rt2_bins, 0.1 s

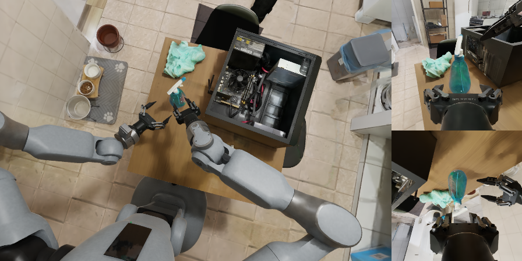R 524 10 229, 58 51 -64, -66 76 1, 44. L 504 90 119, 79 -42 -46, -47 -88 -1, 94. Camera 325 -105 1015, 13 3 -99, 25 -97 0

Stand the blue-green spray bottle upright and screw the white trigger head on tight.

0 128 128 128 128 128 128 140 128 128 128 128 128 128 20
